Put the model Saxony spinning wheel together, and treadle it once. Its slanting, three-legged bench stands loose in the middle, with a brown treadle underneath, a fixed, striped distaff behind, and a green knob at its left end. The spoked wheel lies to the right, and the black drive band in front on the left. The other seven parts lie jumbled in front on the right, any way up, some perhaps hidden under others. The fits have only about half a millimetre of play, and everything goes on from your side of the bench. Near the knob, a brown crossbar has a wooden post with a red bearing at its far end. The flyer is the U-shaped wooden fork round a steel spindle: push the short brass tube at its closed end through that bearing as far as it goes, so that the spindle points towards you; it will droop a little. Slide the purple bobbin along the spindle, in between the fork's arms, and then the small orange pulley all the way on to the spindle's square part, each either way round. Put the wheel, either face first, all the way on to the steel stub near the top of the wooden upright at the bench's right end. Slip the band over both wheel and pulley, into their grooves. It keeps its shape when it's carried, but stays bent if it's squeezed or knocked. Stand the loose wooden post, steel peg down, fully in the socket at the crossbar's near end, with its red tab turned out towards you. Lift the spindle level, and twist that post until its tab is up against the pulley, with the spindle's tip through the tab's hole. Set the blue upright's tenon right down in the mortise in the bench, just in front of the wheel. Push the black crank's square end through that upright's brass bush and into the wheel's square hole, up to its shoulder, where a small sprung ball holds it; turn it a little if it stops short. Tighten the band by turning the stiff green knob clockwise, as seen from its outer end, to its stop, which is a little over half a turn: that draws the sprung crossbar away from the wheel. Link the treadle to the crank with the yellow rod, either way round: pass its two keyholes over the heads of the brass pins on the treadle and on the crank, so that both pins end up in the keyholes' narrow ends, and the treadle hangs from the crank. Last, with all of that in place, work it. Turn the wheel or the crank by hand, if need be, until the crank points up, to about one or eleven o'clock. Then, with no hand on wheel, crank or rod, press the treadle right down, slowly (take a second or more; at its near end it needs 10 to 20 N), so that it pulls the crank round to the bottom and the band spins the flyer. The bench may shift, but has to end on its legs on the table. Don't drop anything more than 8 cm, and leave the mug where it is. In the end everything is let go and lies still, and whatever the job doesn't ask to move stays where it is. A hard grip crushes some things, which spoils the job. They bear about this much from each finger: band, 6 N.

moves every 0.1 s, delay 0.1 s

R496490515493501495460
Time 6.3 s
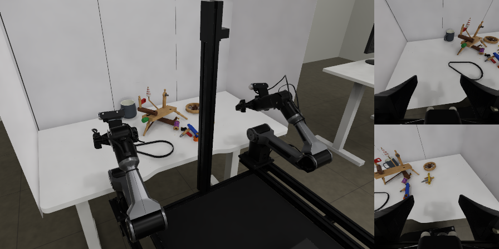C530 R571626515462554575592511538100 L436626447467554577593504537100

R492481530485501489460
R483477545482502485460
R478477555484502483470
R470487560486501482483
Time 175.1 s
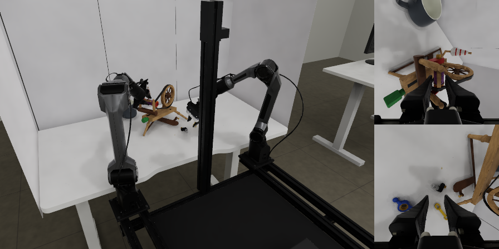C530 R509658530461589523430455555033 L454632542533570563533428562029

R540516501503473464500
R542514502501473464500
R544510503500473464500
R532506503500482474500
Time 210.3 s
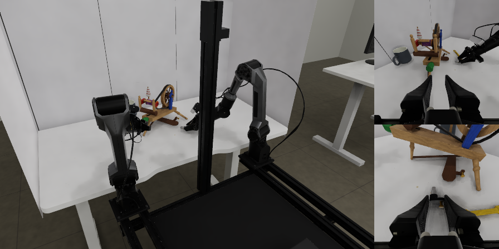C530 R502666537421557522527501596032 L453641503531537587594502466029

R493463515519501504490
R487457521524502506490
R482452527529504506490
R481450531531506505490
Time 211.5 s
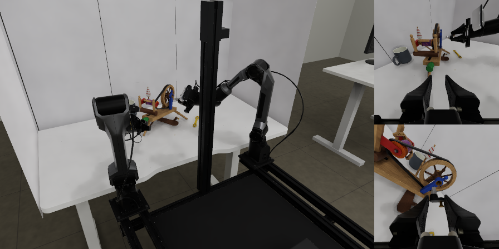C530 R493635556432529567536433565032 L453641503531537587594502466029

R504488507509511485490
R502493504506509485490
R495498505504506489490
R489503507502504492490
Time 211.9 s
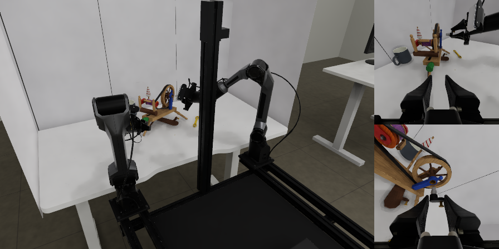C530 R494632559446531578530420552032 L453641503531537587594502466029

R490504506502503495490
R494502504501502498490
R498500502
R499498502
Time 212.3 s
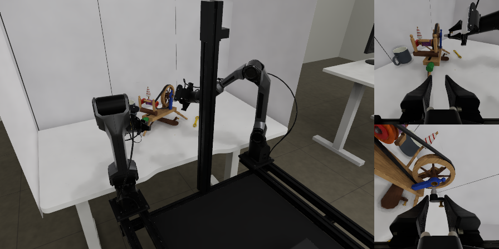C530 R492633560450533580526418551032 L453641503531537587594502466029

R498498502
R498498502
R499499501
hold
hold
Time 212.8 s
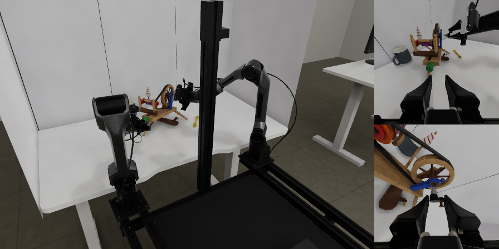C530 R492633560450533580527418550032 L453641503531537587594502466029

hold
R498501500
R496502500499500500490
R495501501
R495501502
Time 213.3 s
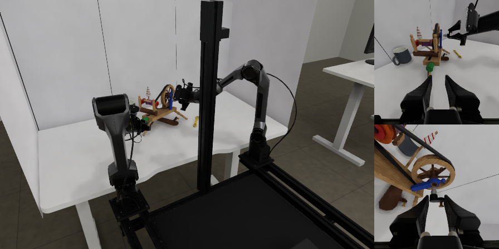C530 R491633560450533580527418550032 L453641503531537587594502466029

R497501501
hold
hold
hold
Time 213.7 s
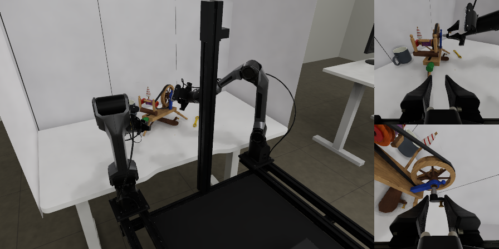C530 R490633561450533580527418550032 L453641503531537587594502466029

hold
R500501500
R500500501
R499500501
R498500501
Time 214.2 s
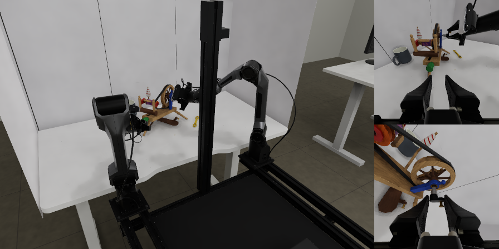C530 R490633561450533580527418550032 L453641503531537587594502466029

R498501501
R498502501
R498502501
R499502501
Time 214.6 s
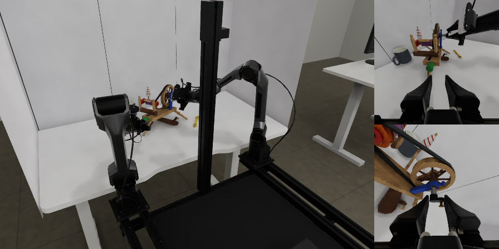C530 R489633561450533580527418550032 L453641503531537587594502466029

R499501501
R499501502
R498501502
R498501502
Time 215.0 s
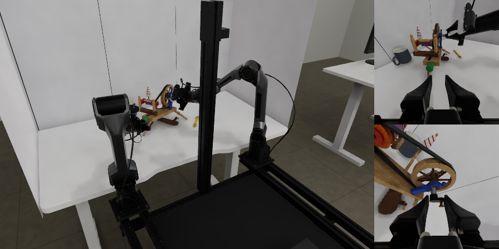C530 R489633561450533580527418550032 L453641503531537587594502466029

R497500503499501500490
R497500503
R496500503
R496501503
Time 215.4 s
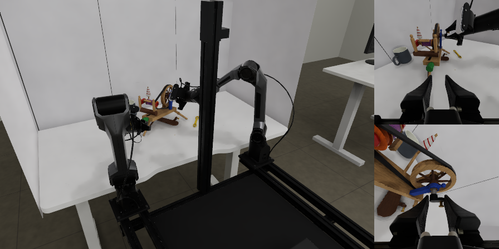C530 R488633562451533580527418550032 L453641503531537587594502466029

R495501503
R496501503
R496501503
R496501503
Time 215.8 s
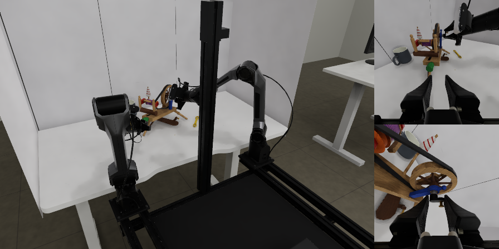C530 R486633563451533580527418551032 L453641503531537587594502466029

R496501503499500500490
R496500503
R497501503
R498501503
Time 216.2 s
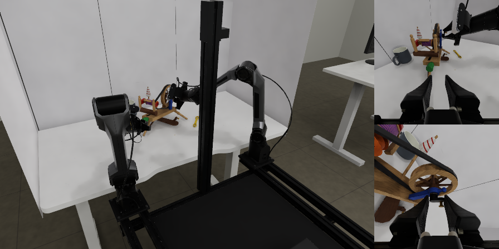C530 R485633563451533580527418551032 L453641503531537587594502466029

R499501502
hold
hold
R500501501499500500514
R500500501499500500512
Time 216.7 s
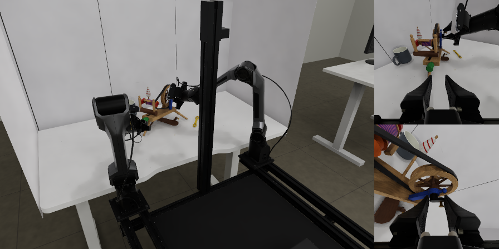C530 R484633564451534580527418551033 L453641503531537587594502466029

R500500501499500500508
hold
hold
hold
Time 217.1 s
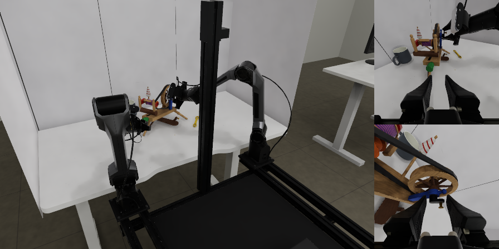C530 R484633564451534580527419552043 L453641503531537587594502466029

hold
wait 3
R505497491 L499501504496496486512
R510493482 L499502509492493472512
R515490476 L499502512489490461507
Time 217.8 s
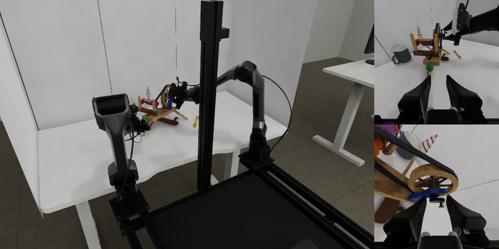C530 R485633563451535580527419552043 L453642503532537587594495468037

R517487474 L498499514488490458500
R513490483 L498498514488490458500
R508494491 L497498513487490458500
R505496497 L497500512487491458500
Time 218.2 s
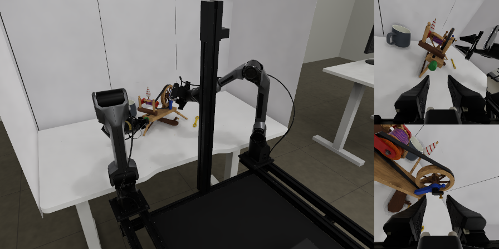C530 R488631557451535579527419553043 L452643507537534587584449484041

R503497498 L496500512487491458500
R503497498 L496500511487492458500
R503497498 L496500511487492458500
R502497499 L495500510486492458500
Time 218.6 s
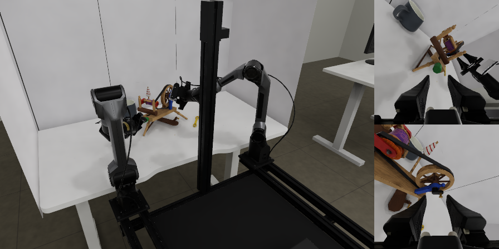C530 R489630556451535580527419552043 L451645510541529586552414504041

R501498499 L495500510486493458500
L496498507491496472500
L499497505496498485500
L500497503500500496500
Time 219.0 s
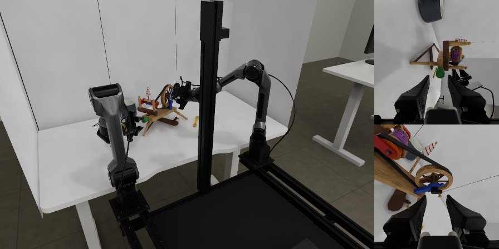C530 R489630556451534580528419552043 L449646513544524586513403521041

L500497502
L500497502
L500497502
L500498502
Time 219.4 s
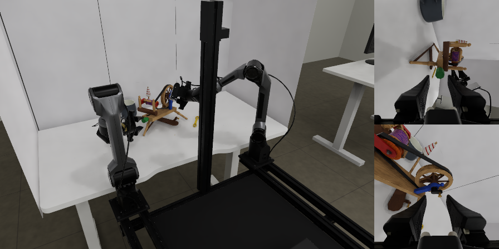C530 R489630556451534580528419552043 L449645513544523587511403521041

hold
hold
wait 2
L503500502503501503500
L505500505506503506500
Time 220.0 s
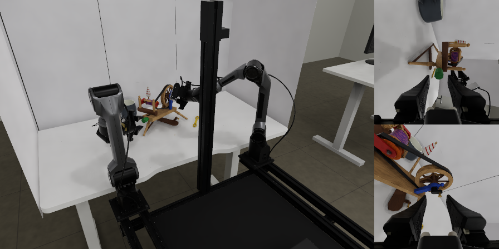C530 R489630556451534580527419552043 L449645513545523587511403520041

L506500508508503508500
L506500509509503508500
L506500509508502507500
L506500509506501506500
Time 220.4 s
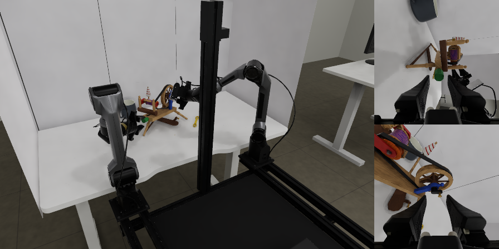C530 R489630556451534580527419552043 L450645516546520587519403512041

L505500508504501504500
L504500507503500502500
L504501507
L505501508501500501500
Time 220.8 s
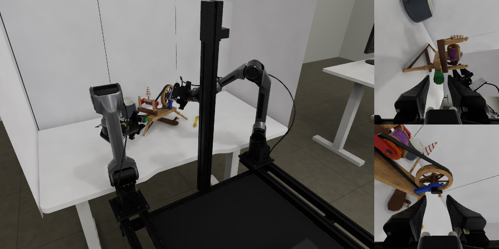C530 R489630556451534580528419552043 L451646518546518587523403508041

L504500506
L503500504
L501501501
L500502501
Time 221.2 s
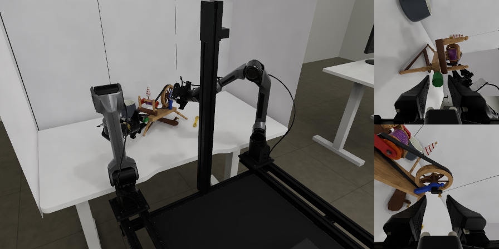C530 R489630556451534580528419552043 L452645520546517587524403506041

L500502501
L500502501
L500502500
hold
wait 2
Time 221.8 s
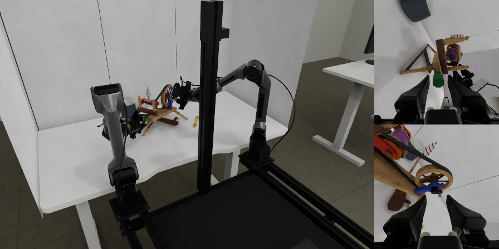C530 R489630556451534580528419552043 L452646520546517587524403507041

hold
hold
L501500500500500500469
L501500500500500500469
L500500500500500500481
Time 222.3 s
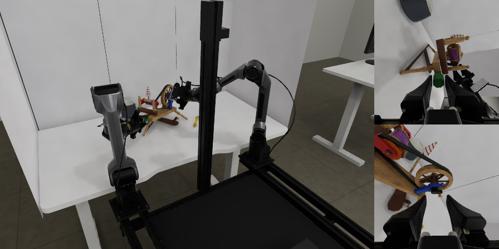C530 R489630556451534580528419552043 L453646520546518587524403507026

L500500500500500500487
L500500500500500500488
L500500500500500500488
hold
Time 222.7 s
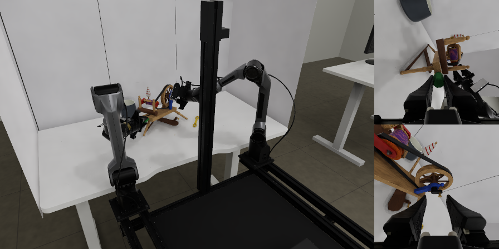C530 R489630556451534580528419552043 L453646520546518587524403507023

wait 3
L500500500504501507490
L500500500508503514490
L500499500514505525490
L500499500517506532490
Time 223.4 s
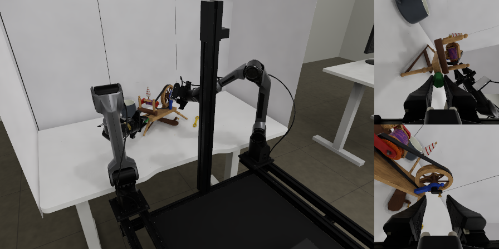C530 R489630556451534580528419552043 L453646520546518587533406502023

L500499500522507540490
L499499500525508545490
L499499500526509548490
L499499500527509549490
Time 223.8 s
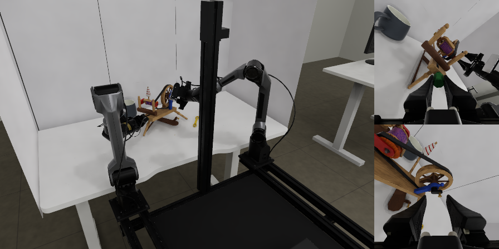C530 R489630556451534580528419552043 L453646520546518587564425482023

L499499500527509549490
L499498500527509549490
L499498500527509549490
L500498500527509549490
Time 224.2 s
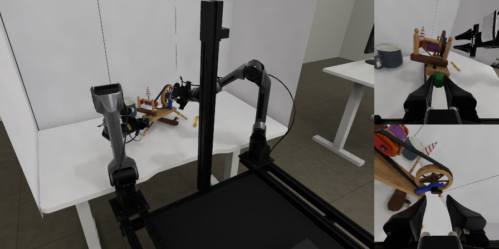C530 R489630556451534580528419552043 L452646520546518587588477459023

L500498500528510550490
L500498500527510550490
L500498500527510549490
L500498499527510549490
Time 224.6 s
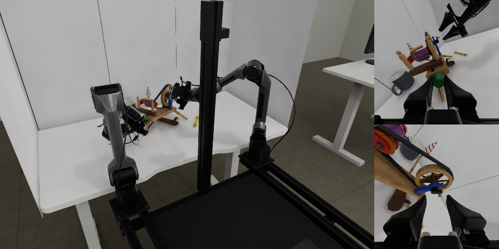C530 R489630556451534580528419552043 L452646520545518587575545452023

L500498499527510549490
L500498499527510550490
L500499499527510550490
L500499499527510550490
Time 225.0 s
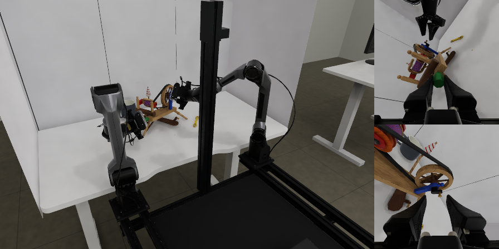C530 R489630556451534580528419552043 L452646520545518588533588465023

L500499499526510550490
L500499499526510549490
L500499499522509541490
L500499499518507534490
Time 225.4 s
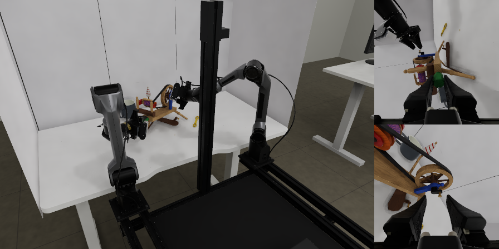C530 R489630556451534580528419552043 L452646520545517588478597492023

L500500499513505525490
L500500499510504520490
L500500499507503514490
L500500499505503510490
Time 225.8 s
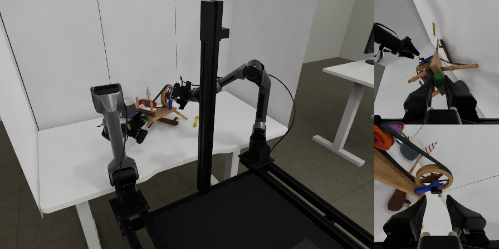C530 R489630556451534580528419552043 L452646520545517588452588507023

L500500499502502506490
L500500499501501503490
hold
hold
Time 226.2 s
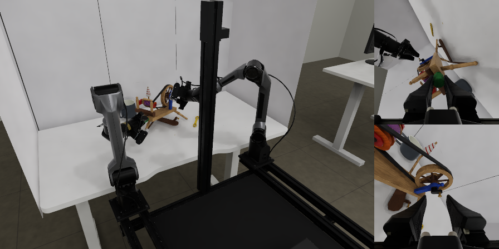C530 R489630556451534580528419552043 L452646520545517588448585510023

L500500499502502504490
L501500499503502507490
L500500499503502506490
L500500499503502506490
L500500500503502506490
L500500499503502506490
L500500499503502506520
L500500499503502506520
L500500500501501503513
L498498501499498497500
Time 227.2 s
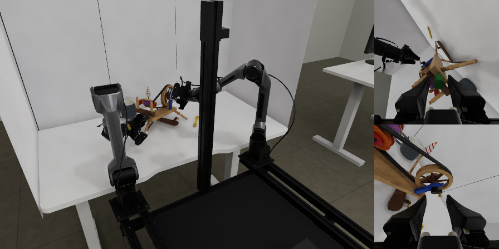C530 R489630556451534580528419552043 L453646519547518586441579516041

L498498501498498496500
L498498501498498496500
L498498501499498497500
L499498501
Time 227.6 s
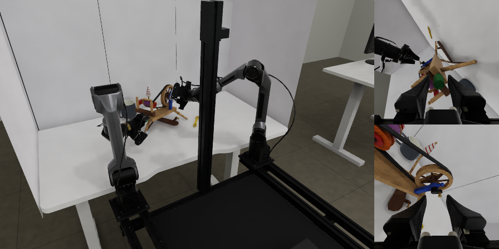C530 R489630556451534580528419552043 L453647520547518586442581514041

hold
hold
hold
hold
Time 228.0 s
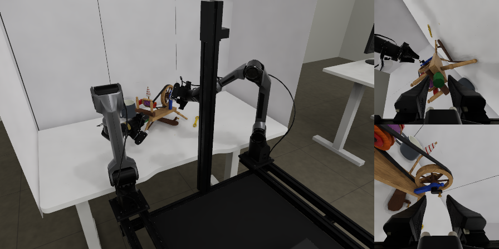C530 R489630556451534580528419552043 L452646520546518587443581513041

hold
R499504498502489496484
R498507496502478492484
R497515492502470486491
R497521488501468481500
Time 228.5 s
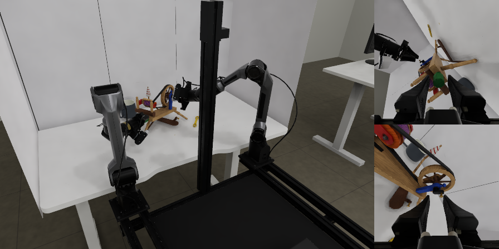C530 R489631555443536574517417554028 L452646520546518587443581513041

R501528487500470476500
R506533489499472473500
R514536496499474469500
R519535502500476466500
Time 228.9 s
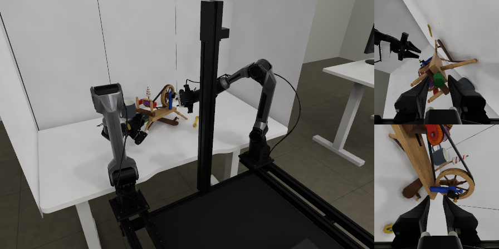C530 R490638552432549555484418555027 L452646520546518587443581513041

R525535507500478463500
R530539510500480460500
R533541509500482458500
R534540507499483457500
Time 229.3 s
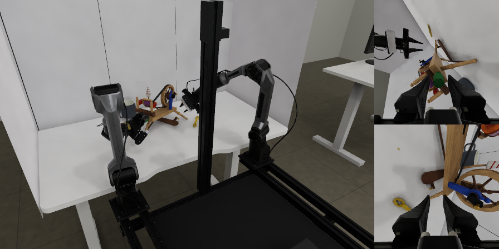C530 R498649553446576536437435543027 L452646520546518587443581513041

R533535505500485457500
R533531506502485457500
R533522510504487457500
R534515514506489456500
